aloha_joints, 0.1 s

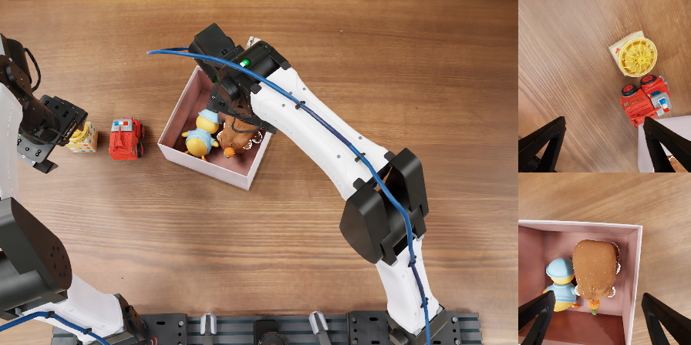R joints 41 127 118 -69 12 59, 395 32 144, 30 -3 -95, -34 -94 -8, 82. L joints 19 102 86 -70 0 -42, 325 361 146, 5 1 -100, 88 -48 4, 76. Camera 29 25 884, 31 -1 -95, -1 -100 1
[0.334, 1.788, 1.502, -1.224, -0.001, -0.732, 0.79, 0.708, 2.216, 2.068, -1.202, 0.217, 1.032, 0.86]

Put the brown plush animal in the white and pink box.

[0.335, 1.748, 1.502, -1.221, -0.009, -0.730, 0.79, 0.681, 2.072, 1.894, -1.208, 0.133, 1.019, 0.86]
